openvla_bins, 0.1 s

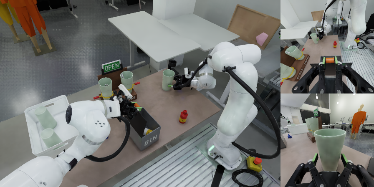R 220 -90 1360, -98 -4 21, 18 -71 69, 83. L -17 67 870, 71 -3 70, 58 58 -57, 31. Camera 982, 1 -70 -72

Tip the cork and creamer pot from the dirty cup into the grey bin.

125 128 128 128 128 128 254 128 128 128 128 128 128 1
